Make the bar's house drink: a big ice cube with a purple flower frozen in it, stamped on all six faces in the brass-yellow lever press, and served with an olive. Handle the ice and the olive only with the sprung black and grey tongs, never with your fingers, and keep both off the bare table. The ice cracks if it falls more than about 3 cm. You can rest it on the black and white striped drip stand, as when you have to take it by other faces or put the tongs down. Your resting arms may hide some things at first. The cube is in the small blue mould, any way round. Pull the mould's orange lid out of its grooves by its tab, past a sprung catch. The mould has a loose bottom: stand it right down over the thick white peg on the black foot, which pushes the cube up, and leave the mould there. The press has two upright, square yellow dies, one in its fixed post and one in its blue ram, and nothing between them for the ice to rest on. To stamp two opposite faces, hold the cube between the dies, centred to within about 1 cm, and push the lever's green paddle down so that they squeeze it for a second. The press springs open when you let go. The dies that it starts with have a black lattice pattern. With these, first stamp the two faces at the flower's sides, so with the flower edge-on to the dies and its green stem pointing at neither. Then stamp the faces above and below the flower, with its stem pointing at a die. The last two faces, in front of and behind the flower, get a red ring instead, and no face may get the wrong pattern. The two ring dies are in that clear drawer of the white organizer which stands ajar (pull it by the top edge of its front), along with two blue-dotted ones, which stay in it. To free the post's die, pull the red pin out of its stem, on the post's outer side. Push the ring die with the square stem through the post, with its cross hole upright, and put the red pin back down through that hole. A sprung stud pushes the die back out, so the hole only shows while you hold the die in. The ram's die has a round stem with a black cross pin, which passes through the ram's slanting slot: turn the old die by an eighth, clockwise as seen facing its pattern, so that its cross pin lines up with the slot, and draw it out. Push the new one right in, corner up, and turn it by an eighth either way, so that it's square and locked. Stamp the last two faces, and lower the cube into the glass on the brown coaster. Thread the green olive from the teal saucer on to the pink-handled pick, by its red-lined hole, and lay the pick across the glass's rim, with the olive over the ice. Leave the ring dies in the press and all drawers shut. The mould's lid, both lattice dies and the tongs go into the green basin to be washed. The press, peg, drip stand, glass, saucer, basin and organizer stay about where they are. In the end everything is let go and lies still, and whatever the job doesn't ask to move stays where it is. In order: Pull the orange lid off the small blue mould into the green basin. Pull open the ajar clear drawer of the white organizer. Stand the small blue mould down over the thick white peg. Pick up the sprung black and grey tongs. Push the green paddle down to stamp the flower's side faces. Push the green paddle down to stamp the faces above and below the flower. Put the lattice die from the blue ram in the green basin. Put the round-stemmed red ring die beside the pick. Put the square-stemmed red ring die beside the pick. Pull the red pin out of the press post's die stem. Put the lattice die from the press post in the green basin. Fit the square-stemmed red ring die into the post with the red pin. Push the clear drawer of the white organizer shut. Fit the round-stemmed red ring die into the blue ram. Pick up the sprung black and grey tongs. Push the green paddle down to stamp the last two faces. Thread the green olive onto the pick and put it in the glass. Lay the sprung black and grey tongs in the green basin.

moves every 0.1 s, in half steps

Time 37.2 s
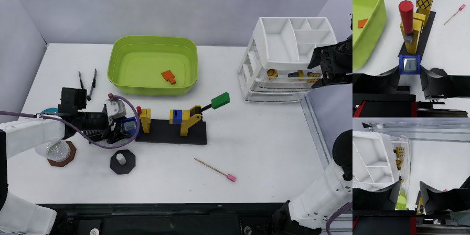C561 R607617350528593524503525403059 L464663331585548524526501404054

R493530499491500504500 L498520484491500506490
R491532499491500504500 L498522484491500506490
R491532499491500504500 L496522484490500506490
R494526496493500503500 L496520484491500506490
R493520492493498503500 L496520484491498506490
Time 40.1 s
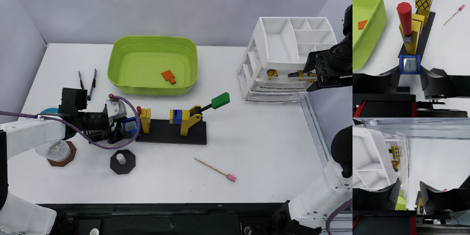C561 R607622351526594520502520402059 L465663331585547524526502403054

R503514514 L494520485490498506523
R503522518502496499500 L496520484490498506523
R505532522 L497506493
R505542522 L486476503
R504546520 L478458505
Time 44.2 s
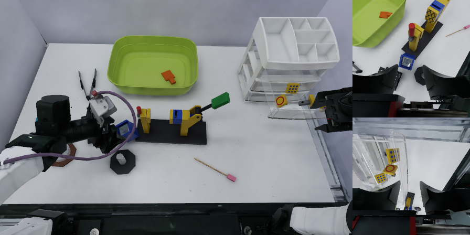C561 R608630322525594522503521402059 L458650324571551548557498418076

L485516517496530510500
L485522517494540513500
L491528510494544513500
L498532501494544511500
L509534490495536509500
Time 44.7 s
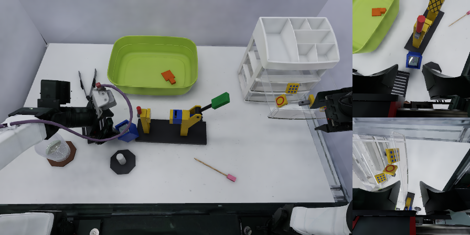C561 R608630322525594522503521402059 L455653330575558533541499409076

L517534484497528503500
L520532485498518501500
L521528489500512500500
L523530493499508498500
L526532494500508500500
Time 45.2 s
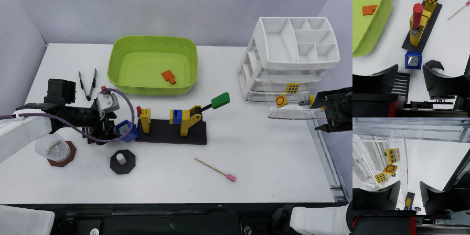C561 R609630322525594522503521402059 L456657330576559527535499406076

L522532491497506499500
L520532490
L518530491
L518532491
L520534490
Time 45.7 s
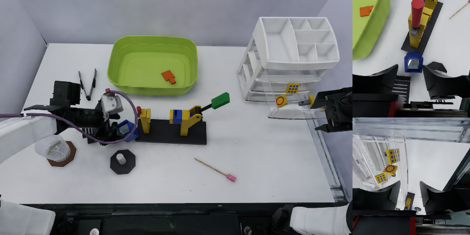C561 R609630322525594522503521402059 L458660331577558527533500406076

L520536490
L517530489
L514524488
L510520487
L508520488
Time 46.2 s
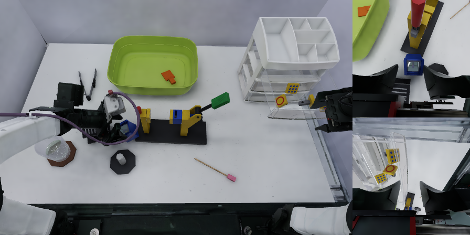C561 R609630322525594522503521402059 L460662331577558527533500405076

L507520486
L509520485
L507518486
L503512492
L499506498
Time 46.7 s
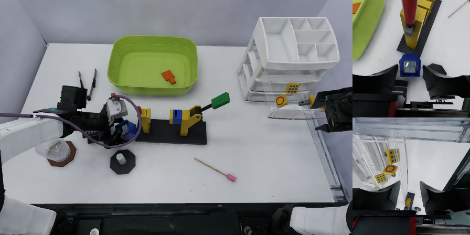C561 R609630322525594522503521402059 L461664329578558524532497405076

L496502502
hold
hold
L498500501501500502460
L498500501501500502460
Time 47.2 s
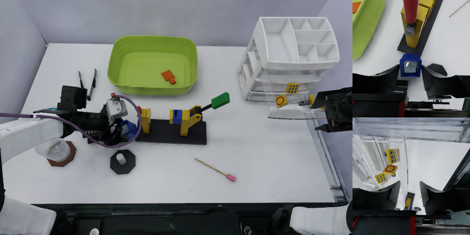C561 R609630322525594522503521402059 L461664329577559525532498405060

L498500501501500502460
L498500501501500502460
L498500501500500500460
L500500500500500500460
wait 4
L500486500
L500474500501500502490
L499464498496500512490
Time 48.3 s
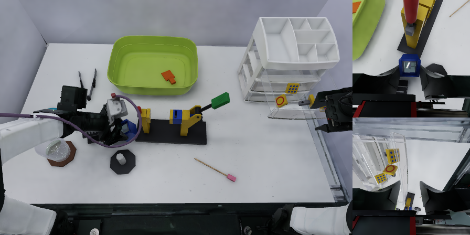C561 R609630322525594522503521402059 L461664329576560525532497405054

L498454496494500522490
L498448496491500532490
L499442498493502537490
L497442497491500542490
L493446494489500543490
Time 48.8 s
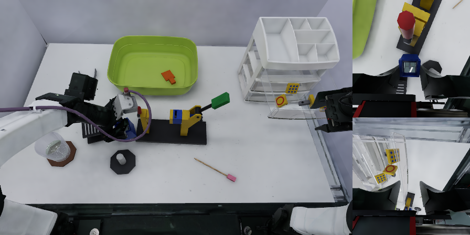C561 R609630322525594522503521402059 L461659328562576519532498405054

L491444484487490542490
L487442473486482540490
L485442458486466529490
L485434452490456519490
L487426451497446510490
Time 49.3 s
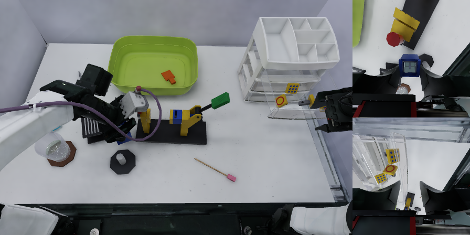C561 R609630322525594522503521402059 L460652322542589517542497409054

L490426454503444503490
L493444451502442499490
L492466447499440498490
L491484445497440499490
L492488449499440498490
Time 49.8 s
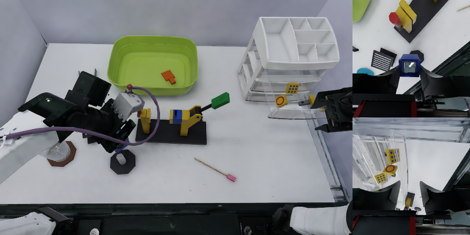C561 R609630322525594522503521402059 L459645312533590529567499426054

L494488468501454497490
L493488477503456497490
L493490483503460497490
L496494480504462498490
L498492486505470496490
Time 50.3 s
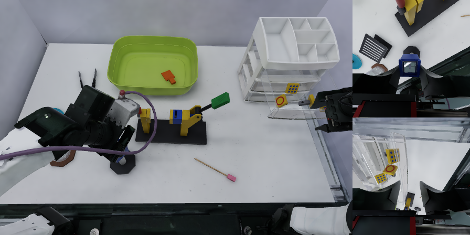C561 R609630322525594522503521402059 L459646306526590534581499442054

L500494494507478497490
L498498501507482497490
L499502503507488497490
L502502506509490494490
L505498511510492494490
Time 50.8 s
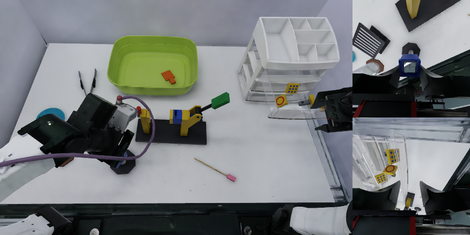C561 R609630322525594522503521402059 L457649303522592533586499448054

L509490516512494493490
L510484520514494492490
L510482520514496492490
L509482518513496495490
L509482518513496495490
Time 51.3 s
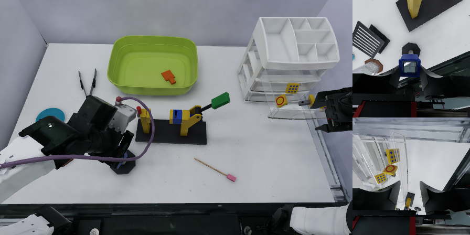C561 R609630322525594522503521402059 L457650303521591534586499449054

L509482518513496495490
L509482516510498494490
L505486513509498494490
L503492507
L502496506
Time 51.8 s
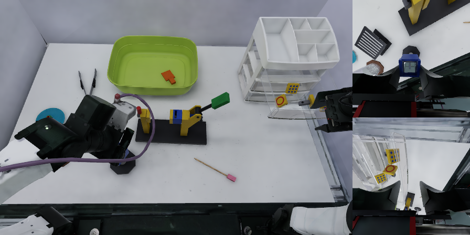C561 R609630322525594522503521402059 L458648305524589539587499450054

hold
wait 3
L501508497
L503514497
L503520497
L500526496
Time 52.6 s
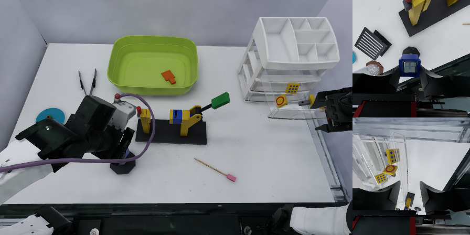C561 R609630322525594522503521402059 L459649305524588540587499451054

L500528494
L502526495
L503534497
L503542497
L501550497
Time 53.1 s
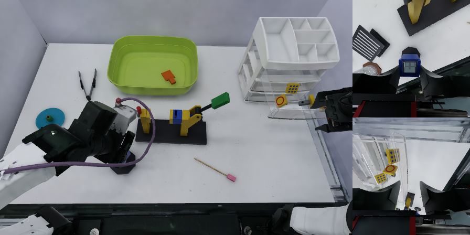C561 R609630322525594522503521402059 L459654305524588541587499451054

L501552497
L501546497
L501542497
L501538497
L501536497
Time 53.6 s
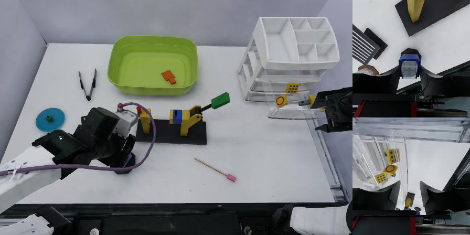C561 R609630322525594522503521402059 L459659305524588541587499451054

L500536496
L500528494
L500528494
L500530494
L497530493495502504490
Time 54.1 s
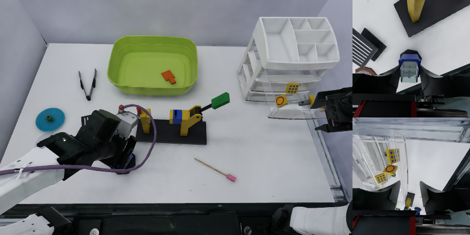C561 R609630322525594522503521402059 L459662306525588542587499451054

L496526491495502504490
L496520491495502504490
L496518491495502504490
L496518491495502504490
L496518491495502504490
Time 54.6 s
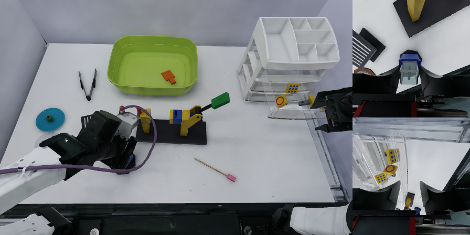C561 R609630322525594522503521402059 L459663306525588541587499451054

L496516491495502504490
L496512491
L496508491
L496506491
L497504493
L497504493
L497504493
L497504493
L497504493
L497504493
L497504493
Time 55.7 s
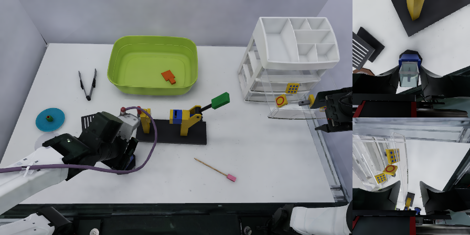C561 R609630322525594522503521402059 L459665305524588541587499451054

R498488505 L497504493496500502523
R494476513 L497504493496500502523
R494448513499496498500 L497504493496500502522
R498426512499494498500
R494442507494480496500 L502480504
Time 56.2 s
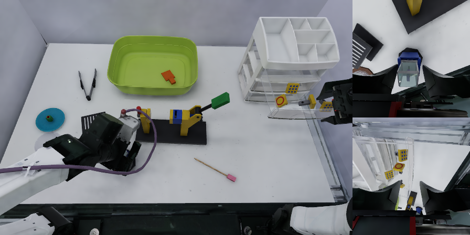C561 R610621326527592527505527404059 L458666304523589539587499450076

R491466499491466493500 L502462504
R487490494485454491500 L502438506
R488498498487446490500 L507414512507500495500
R490494506491444489500 L508398519509502494500
R490492513494440490500 L503400514507504495500
